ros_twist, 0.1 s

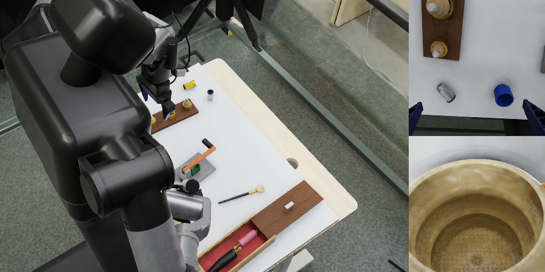R 150 -48 60, 10 44 -89, -96 27 2, 103. L 259 213 170, -5 0 -100, 9 -100 0, 102. Camera -134 -641 1369, 32 47 -83, 83 -56 0

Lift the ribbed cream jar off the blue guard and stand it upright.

right_twist: {linear: {x: -0.005, y: 0.001, z: 0.000}, angular: {x: 0.00, y: 0.00, z: 0.00}}
right_gripper: {position: 0.099}
left_twist: {linear: {x: 0.000, y: 0.000, z: 0.000}, angular: {x: 0.00, y: 0.00, z: 0.00}}
left_gripper: {position: 0.099}
